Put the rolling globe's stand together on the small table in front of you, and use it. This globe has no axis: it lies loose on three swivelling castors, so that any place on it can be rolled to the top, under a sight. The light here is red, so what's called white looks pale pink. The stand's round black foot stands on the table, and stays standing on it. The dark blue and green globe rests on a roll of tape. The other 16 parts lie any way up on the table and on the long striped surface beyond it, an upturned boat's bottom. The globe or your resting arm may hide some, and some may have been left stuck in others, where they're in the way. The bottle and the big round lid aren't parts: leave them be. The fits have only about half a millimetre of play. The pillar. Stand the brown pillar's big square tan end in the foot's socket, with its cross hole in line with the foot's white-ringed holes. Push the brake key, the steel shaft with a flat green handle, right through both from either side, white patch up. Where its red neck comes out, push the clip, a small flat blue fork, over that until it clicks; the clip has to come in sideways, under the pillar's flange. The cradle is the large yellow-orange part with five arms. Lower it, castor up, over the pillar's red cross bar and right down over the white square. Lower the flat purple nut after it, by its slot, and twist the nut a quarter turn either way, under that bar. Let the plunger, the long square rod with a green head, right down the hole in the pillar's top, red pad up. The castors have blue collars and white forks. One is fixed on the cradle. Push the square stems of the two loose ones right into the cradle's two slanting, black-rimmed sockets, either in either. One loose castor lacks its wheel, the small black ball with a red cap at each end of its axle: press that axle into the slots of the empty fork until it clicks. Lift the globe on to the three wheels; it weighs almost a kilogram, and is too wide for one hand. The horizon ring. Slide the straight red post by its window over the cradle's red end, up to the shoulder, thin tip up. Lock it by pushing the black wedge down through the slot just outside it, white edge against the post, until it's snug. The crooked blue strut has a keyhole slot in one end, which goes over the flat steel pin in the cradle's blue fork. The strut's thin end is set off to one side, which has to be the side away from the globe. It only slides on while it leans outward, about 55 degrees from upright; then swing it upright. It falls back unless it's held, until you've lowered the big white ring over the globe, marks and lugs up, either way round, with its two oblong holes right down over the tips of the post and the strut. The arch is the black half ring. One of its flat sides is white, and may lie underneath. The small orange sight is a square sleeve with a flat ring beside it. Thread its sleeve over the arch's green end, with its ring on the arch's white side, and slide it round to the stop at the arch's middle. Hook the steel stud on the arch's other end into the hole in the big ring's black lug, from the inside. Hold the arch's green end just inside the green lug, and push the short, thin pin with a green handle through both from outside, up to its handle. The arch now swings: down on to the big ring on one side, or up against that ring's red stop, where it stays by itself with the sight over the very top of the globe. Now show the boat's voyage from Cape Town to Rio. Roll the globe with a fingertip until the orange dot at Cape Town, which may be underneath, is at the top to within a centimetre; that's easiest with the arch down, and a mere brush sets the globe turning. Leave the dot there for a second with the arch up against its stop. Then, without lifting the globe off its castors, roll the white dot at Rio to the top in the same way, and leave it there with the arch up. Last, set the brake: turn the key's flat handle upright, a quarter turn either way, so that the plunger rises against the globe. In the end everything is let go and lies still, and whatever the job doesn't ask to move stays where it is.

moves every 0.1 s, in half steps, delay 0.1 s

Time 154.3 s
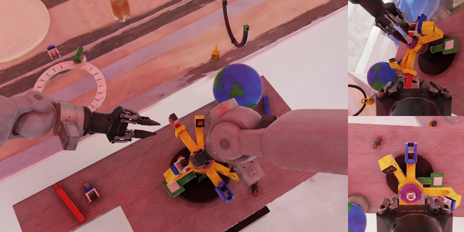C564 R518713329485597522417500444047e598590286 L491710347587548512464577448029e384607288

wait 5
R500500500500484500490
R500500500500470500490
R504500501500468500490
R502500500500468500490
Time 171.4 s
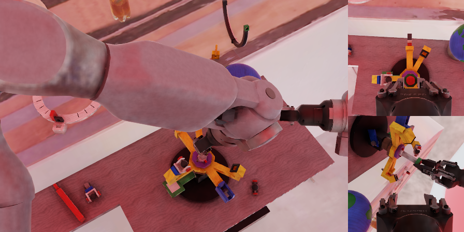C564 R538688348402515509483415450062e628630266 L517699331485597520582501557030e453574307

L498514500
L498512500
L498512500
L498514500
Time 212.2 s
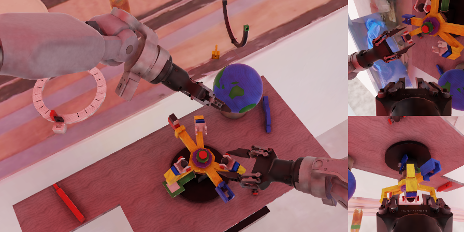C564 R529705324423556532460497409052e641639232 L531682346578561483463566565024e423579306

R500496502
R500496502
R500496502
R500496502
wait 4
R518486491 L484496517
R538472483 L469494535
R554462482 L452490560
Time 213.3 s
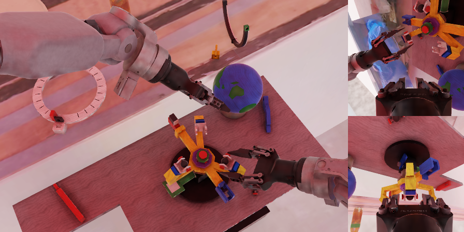C564 R530704323423555532460497408052e642638231 L530682346578560482464566565024e423579306

R557462480500500498500 L444488569
R550480485502496490500 L443488570
R543498490501494486500 L447490565
R534524494499490475506 L459492551
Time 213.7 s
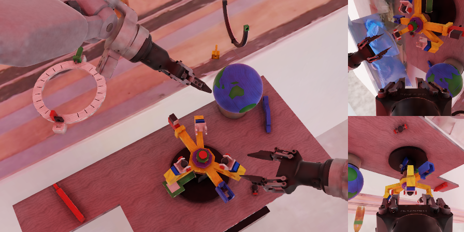C564 R541698319425558530462499408052e644632222 L519679358578560482464566565024e422582306

R535544499500486467506 L469494543e517502507
R531564500500482459505 L483496523e519496506
R535580501499480451500 L494500511
R533582500500476449500e484514570
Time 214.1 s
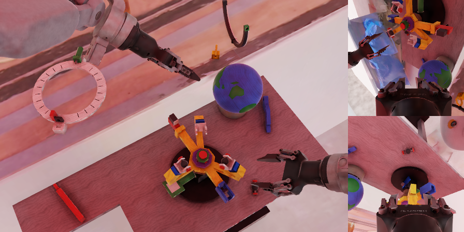C564 R549708319440576523473508404058e643632228 L514679365578561483463566565024e424582307

R533582500498476449500e479506577 L502498502
R529574499497478455500 L502498502
R524566501498480459500 Le516492501
R522552500500486467500 Le518490501
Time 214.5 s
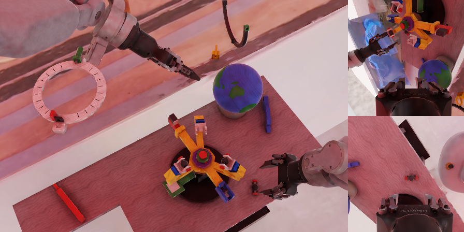C564 R555723319467593515493513401058e640632242 L514679365578560483463566565024e424582307

R515540499500490478500e482470551
R509522498498496487500e490470533
R508508500499498494500
R504502501
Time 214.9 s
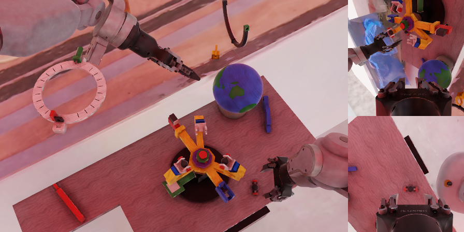C564 R557729319479597513501513401058e637629250 L514679365578561483463566565024e426581307

R504502501
R504502501
R504504501
R504504499
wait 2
R498522502
R493536503502500500500
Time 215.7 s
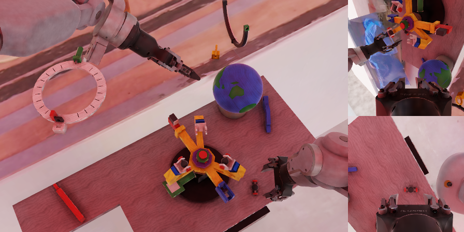C564 R558729319479597513501513401058e637629250 L514679365578561483463566565024e426581307

R493534497
R494528497e492482521
R494526501e491474527
R499524504
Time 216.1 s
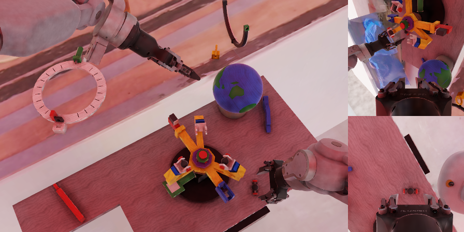C564 R556735319478597514501514401058e636630252 L514679365578561483463566565024e426581307

R500520502
R498514502e493480517
R496514499e492472521
R501512504
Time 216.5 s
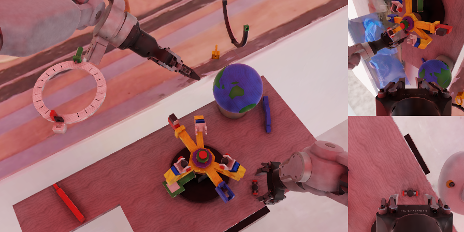C564 R555739319478597514501514401058e634627256 L514679365578561483463566565024e426581307

R500512502
R498514502e490480518
R496512499e488472522
R504506501500498498460
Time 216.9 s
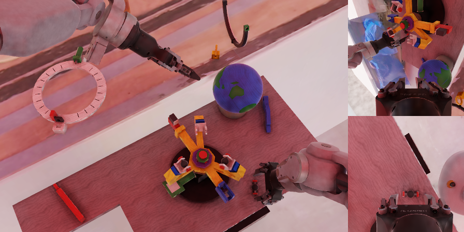C564 R555741320478597514501514401058e633624259 L514679365578561483463566565024e426581307

R504502501500500500460
R502500500500500500460
R502500502500500500464
R502500502500500500464
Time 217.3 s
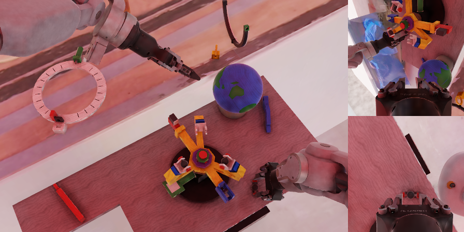C564 R555742320478597514501514401037e632622261 L514679365578561483463566565024e426581307

R502500500500500500464
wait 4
R502472498
R502442498
R497404504504504503490
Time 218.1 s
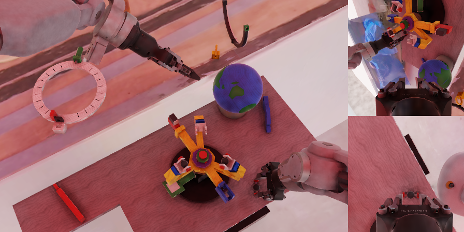C564 R556738319478597513502514401037e632620260 L514679365578561483463566565024e426581307

R493384505504506503490e514432472
R489372506503508505490e512428472
R490368508506508503490
R486368509507512507490
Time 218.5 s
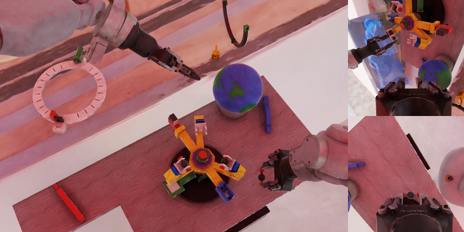C564 R555719320477596515497514401037e635610255 L514679365578561483463566565024e426581307

R477368512506516509490
R468386516509528514490
R457402520513538519490e497444475
R448434518514546523490e489430486
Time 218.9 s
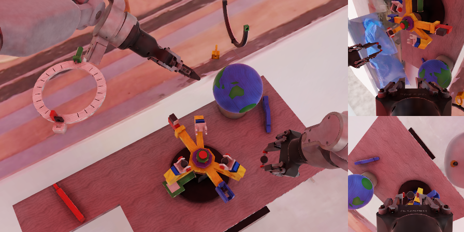C564 R550692322472593524477518404037e637603247 L514679365578561483463566565024e426581307

R451456523516550521490
R444484514515552525490
R438496514515556529490
R432504513514558531490e476520562
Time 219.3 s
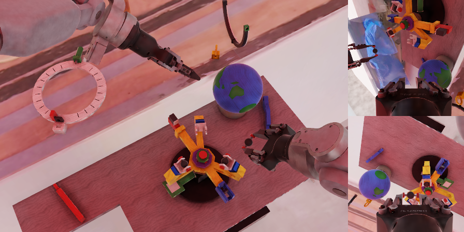C564 R540683329469583547439521423037e636598249 L514679365578561483463566565024e426581307

R428508513514558531490e456520589
R434518505511552527490
R433524507509550526490
R440532507508540522490
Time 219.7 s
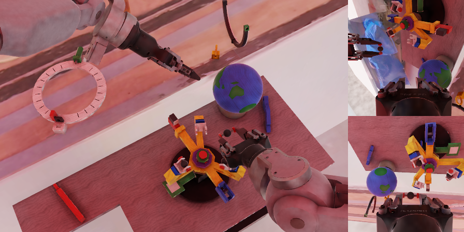C564 R528684334477570568409511459037e628605264 L514679365578561483463566565024e426581307

R448540504506532520490e433580581
R465558512505526515490e444582558
R469574514502520511490
R484568521499512504490
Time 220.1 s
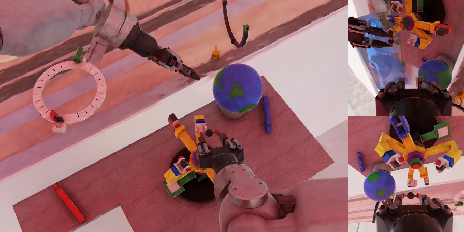C564 R519692336485563577402500481037e616618279 L514679365578561483463566565024e426581307

R489552526
R498526520
R499512506
hold
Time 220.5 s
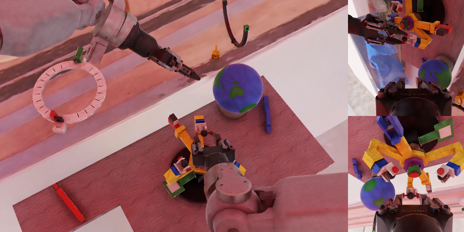C564 R518700340488563577401499485037e611624283 L514679365578561483463566565024e426581307

hold
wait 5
R498502502508502500490
R493504503513504498490
R494512497507502497490
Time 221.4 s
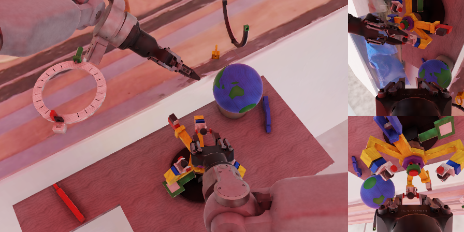C564 R517700341488560579401500486037e610625284 L514679365578561483463566565024e426581307

R496508501
R501506504e493486507
R501506504e492482509
R501502506
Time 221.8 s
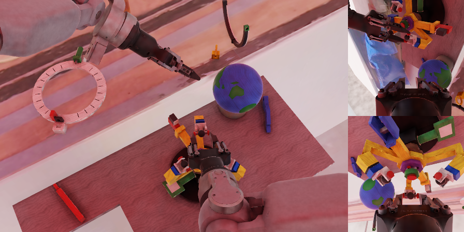C564 R516702341489558581401500487037e607626285 L514679365578561483463566565024e426581307

R501502506
R501502504
R501504504
R499504504e493484507
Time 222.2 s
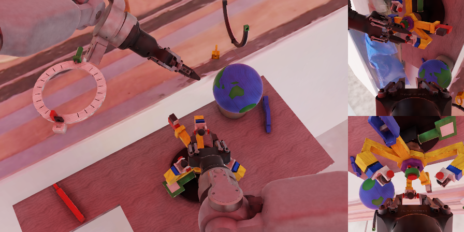C564 R516702342489558581401501486037e607625286 L514679365578561483463566565024e426581307

R499506506e490482508
R500506508
R502508511
R501506506
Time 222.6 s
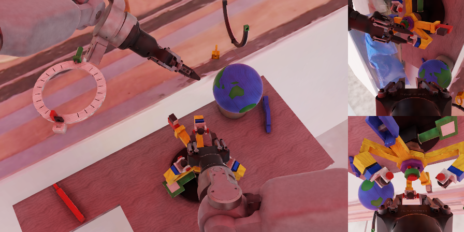C564 R516703343489558581401501486037e605623287 L514679365578561483463566565024e426581307

hold
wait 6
R502504500498500500516
R502504500498500500516
R500502500500500500515
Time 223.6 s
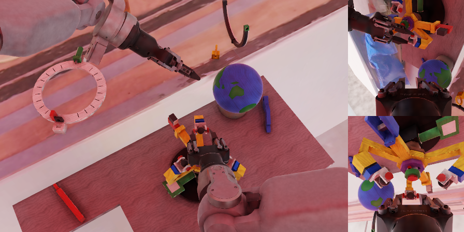C564 R516704344489558581401501486042e605623287 L514679365578561483463566565024e426581307

R500500500500500500505
hold
hold
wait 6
R504482478 L506514509514508503540
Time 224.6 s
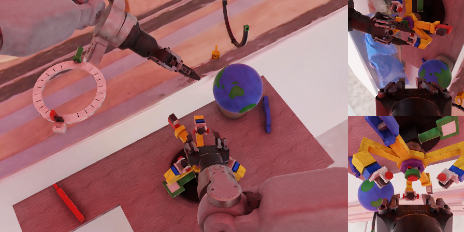C564 R516704344489558580401501486052e605623287 L514679365578561483463566565024e426581307

R507464454 L511530518528516503540
R506434438 L517548528540522506540
R505414432 L520556534546524507540
R502394437 L525560538552528506537
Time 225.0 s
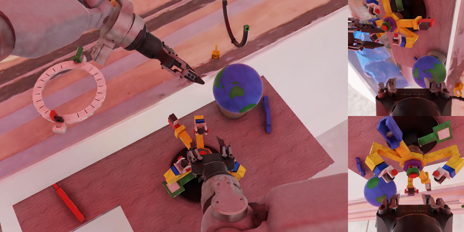C564 R518698336490559580401501487052e607620286 L515684369575565487469552580065e429582309

R501386441 L525562539556528507524
R507392454504496501540e516412479 L523566537556528507510
R511402463504492499540e523404466 L524566533553530508500
R527426485505488497540 L523570531551530508500
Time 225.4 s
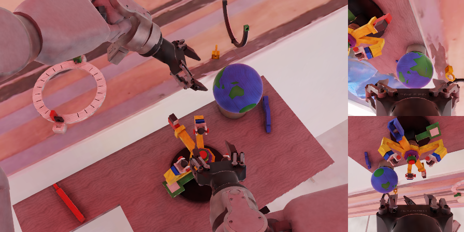C564 R520676324489559580401501486071e612606281 L521698379569572502488509599101e437586312

R536446503505484495521 L523566537553528508500
R559478524503480493510e597474387 L519566538555528509500
R570498540505476493500e604496363 L522566535553530508500e528544516
R592524561504476489500 L516560532546526507500e513552515
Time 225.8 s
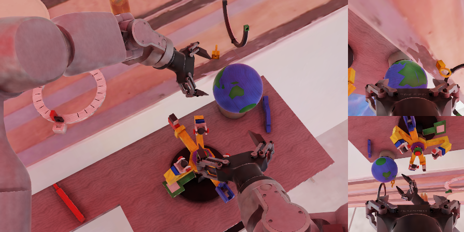C564 R525668324480558579404505472101e624597267 L526709386567573515507473596101e446591315

R598540572502474488500 L518548532540520502500
R606548582502474488500e558546381 L515534525532516502500
R608550584505472487500e538544410 L511532514524512505500
R608556584504472489500 L502516511512506502500e473526505
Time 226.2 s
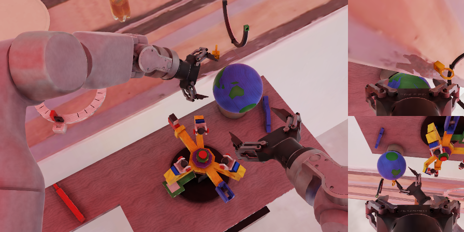C564 R539673337466557575414514451101e640603241 L529720391568569525524447581101e450600318

R604556583502472488500 L500506502e453522503
R595566586502476488500 L497496507
R583576587504476489500 L504496501
R552596579502480490500e483532568
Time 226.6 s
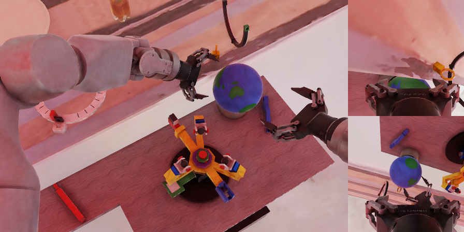C564 R558685355452557567431523431101e642607237 L530721393568568527526443578101e446604318

R536606576502486490500e476546579 Le469514500
R502612562501492496500 Le465516499
R487614555
R476608542
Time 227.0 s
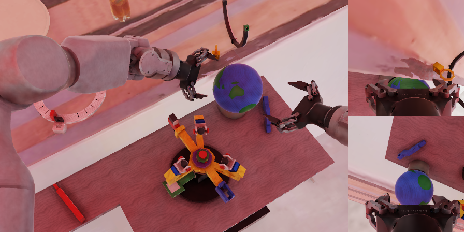C564 R563705369449559563439527426101e637615252 L530721393568568527526443578101e442605318

R475596536
R481570527 L498504500e484510499
R486552522e479542524 Le480512500
R493526513e490528508
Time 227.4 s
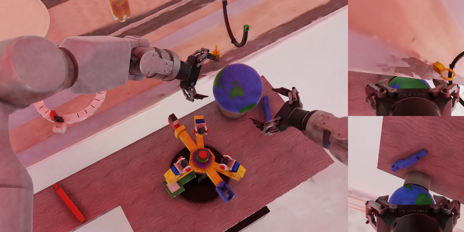C564 R558722375449559563439527425101e630623263 L530722392567569527527443578101e441606318

R497510504
hold
hold
hold
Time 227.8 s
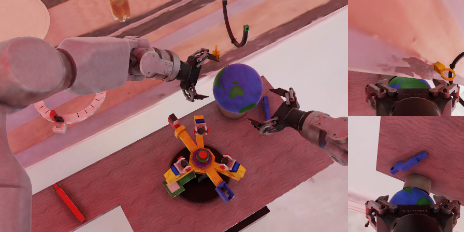C564 R557724376449559563439527426101e629626264 L530721392568569527526443578101e440607318

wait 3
R490502508 L509504496
R481504515 L518506493
R482502511500498500500 L520506492
R488502510 L520504494
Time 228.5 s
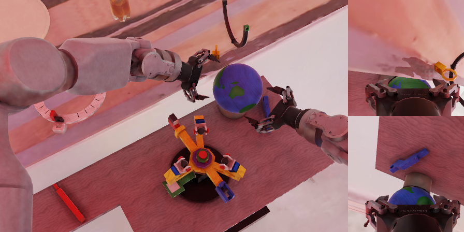C564 R556725377449559563439527425101e628627266 L530722392567569527526443578101e440607318

R490504510 L515504495
R486504509 L517502495
R489504506 L515502497
R495502505 L511502496e494508501
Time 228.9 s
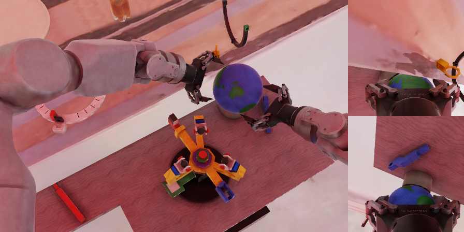C564 R553725379449559562440527425101e626627268 L533723391567569527527443578101e442608318

R493502505 L511502498e492508500
R493504507 L509500498
R489504506 L511502496
R493502505 L509502496
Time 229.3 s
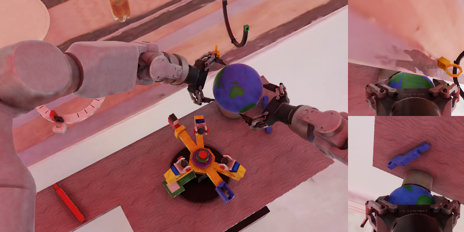C564 R552726380449559562440527425102e625628269 L535724391567569527526443578101e441610319

R495500503 L509500496
R496498501 L504500499
R496498501 L504498499
R496498501 L504498499
R496498501 L504498499
R496498501 L504498499
R496498501 L504498499
R498496502 L504498499
R498496502
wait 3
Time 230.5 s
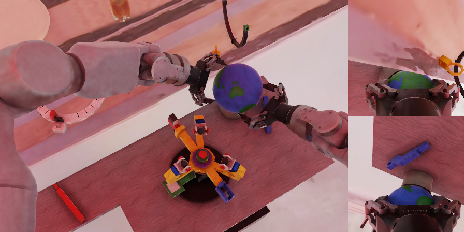C564 R551726381449559562439527425102e625628270 L536724391567569527526443578101e442610319

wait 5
R498498502 L504500499
L504500499
L504500499
hold
R493488505 L514492491
R491480504 L516484491
R491460504 L516466489
R489444504 L516450489
R489424504 L516432489
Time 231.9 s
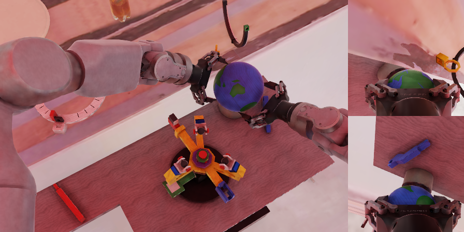C564 R551723381450561562439527425103e625626269 L536721391566570528526443578102e442606318

R487414504 L519422487
R487406504 L521414488
R487404504 L521412488
R485406501e517476477 L520414483
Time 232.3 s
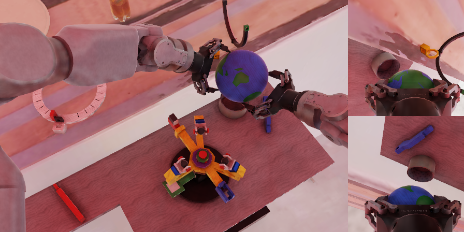C564 R552710381450561562439527425103e628619266 L536707391566570529526443578102e438597316

R484404499e517480475 L520414481
R477412483 L513420464
R469416470 L508424451
R461438450 L497446430
